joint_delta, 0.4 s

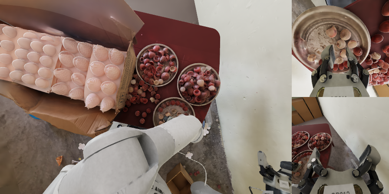R joints -80 -58 121 -130 -35 -8 79, 456 -350 297, 92 25 -29, 25 -97 -2, 126. L joints 150 100 -130 -90 79 -37 33, 316 -6 42, -18 4 -98, 0 100 4, 34. Camera 389 200 704, -3 -2 -100, 53 -85 0

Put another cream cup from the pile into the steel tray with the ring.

L461487489490504490531499
